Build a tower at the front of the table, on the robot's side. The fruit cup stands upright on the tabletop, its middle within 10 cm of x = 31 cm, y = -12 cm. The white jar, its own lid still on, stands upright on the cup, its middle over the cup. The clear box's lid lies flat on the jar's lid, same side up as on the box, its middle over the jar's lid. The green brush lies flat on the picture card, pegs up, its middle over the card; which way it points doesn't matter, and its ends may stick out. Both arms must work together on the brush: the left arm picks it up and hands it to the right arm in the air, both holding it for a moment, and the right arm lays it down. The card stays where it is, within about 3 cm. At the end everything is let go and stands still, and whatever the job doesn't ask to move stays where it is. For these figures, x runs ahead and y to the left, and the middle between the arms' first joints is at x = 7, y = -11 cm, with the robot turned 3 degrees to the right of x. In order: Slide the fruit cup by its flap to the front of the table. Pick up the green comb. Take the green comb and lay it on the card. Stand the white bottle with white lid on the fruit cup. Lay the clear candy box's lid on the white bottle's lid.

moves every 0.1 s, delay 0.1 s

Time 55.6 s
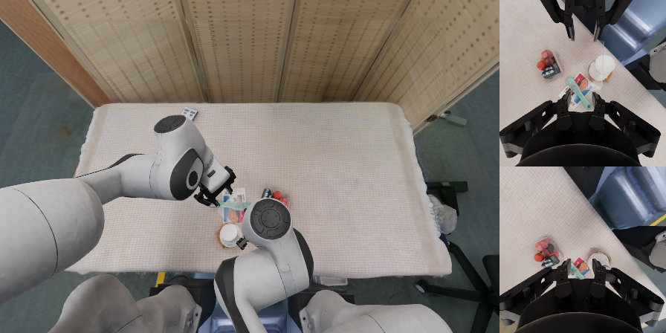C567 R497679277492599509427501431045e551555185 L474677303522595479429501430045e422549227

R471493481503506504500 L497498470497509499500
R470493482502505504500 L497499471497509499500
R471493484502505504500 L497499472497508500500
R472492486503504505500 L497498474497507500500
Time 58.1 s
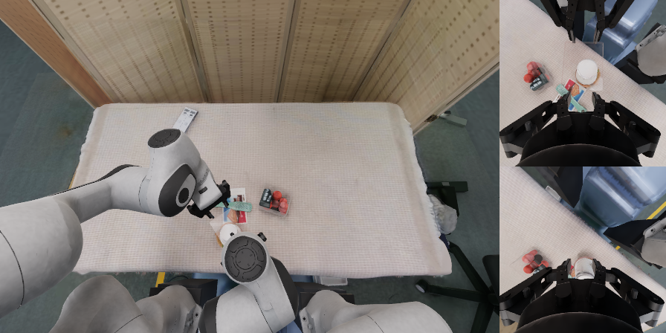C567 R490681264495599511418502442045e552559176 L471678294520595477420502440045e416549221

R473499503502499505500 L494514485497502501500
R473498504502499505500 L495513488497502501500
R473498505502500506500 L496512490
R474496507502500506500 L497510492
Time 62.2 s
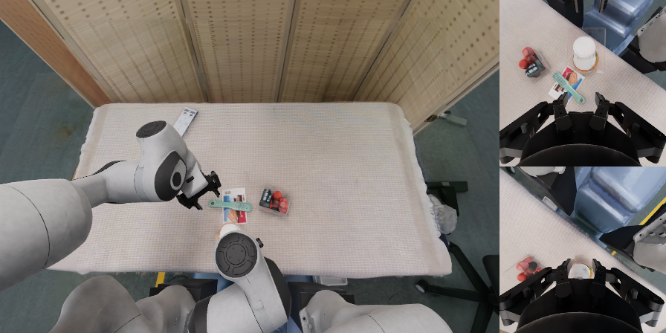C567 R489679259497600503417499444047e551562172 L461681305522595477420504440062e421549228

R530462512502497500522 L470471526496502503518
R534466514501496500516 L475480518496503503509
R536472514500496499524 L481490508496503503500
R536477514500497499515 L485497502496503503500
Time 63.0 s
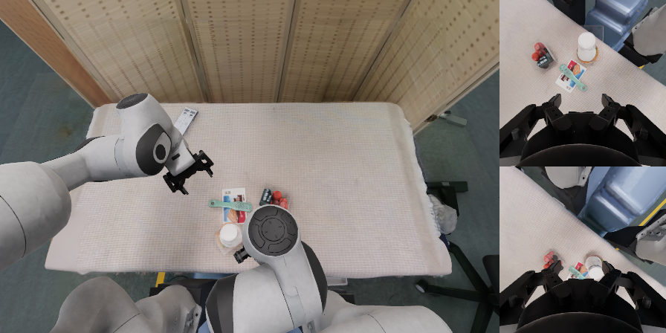C567 R502663268496600505417500444085e555571160 L455672314522595477420504440085e421549228

R509499498 L489501500497502503500
R508500497 L492501501498501502500
R508500497 L496500501
R508501497
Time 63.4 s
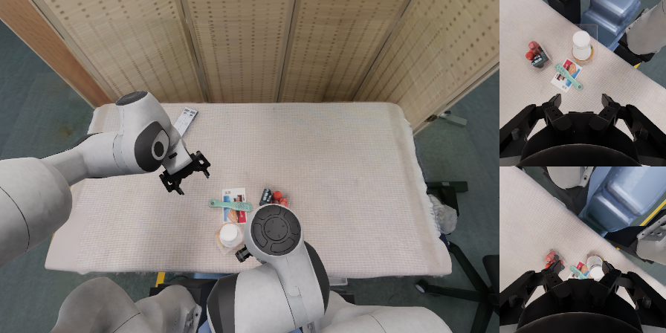C567 R503662268497600505418500443085e554572159 L452672313519595474419501441085e422549229

R507500498
R505500498
R502500499
hold
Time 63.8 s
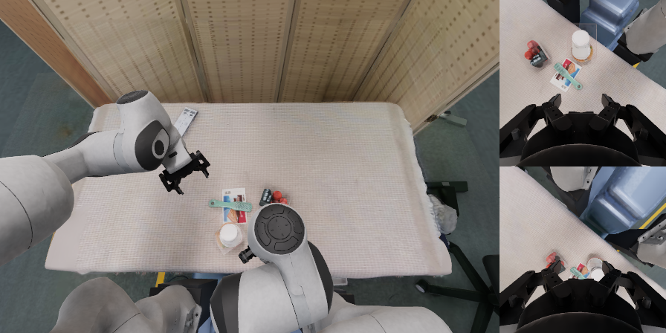C567 R505662267497600504419500442085e555572158 L452672314519595474419500442085e422549230

hold
hold
hold
hold
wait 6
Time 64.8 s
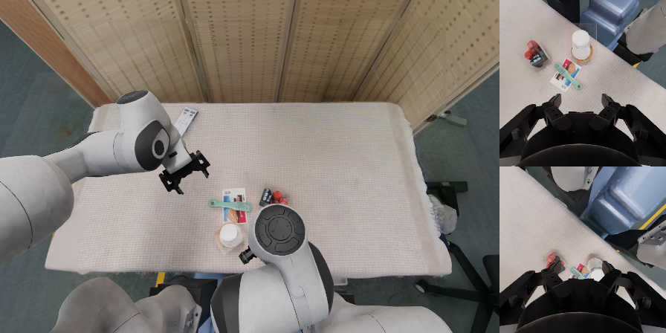C567 R505662267497600504419500441085e555573158 L452672314519595474419500442085e422549230

hold
hold
hold
hold
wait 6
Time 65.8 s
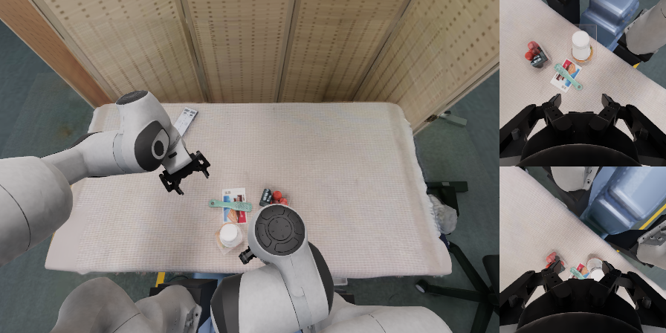C567 R505662267497600504419500441085e555573158 L452672313519595474419500442085e422549230

hold
hold
hold
hold
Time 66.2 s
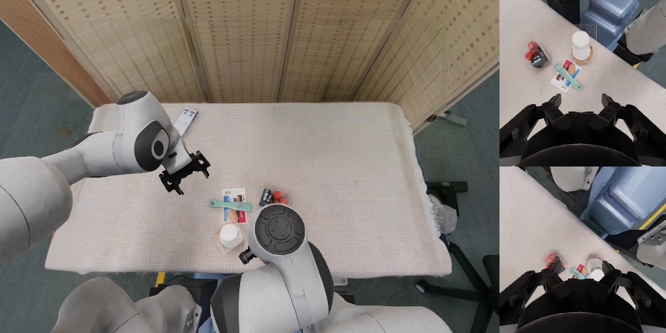C567 R505663267497600504419500441085e555573158 L452672313519595474419500442085e422549229

hold
hold
hold
hold
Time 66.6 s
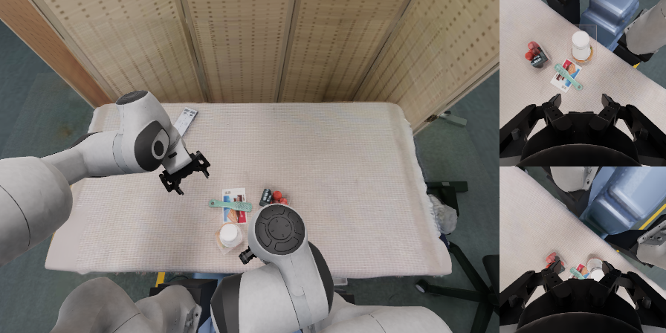C567 R505663267497600504419500441085e555573158 L452672313519595474419500442085e422549229

done
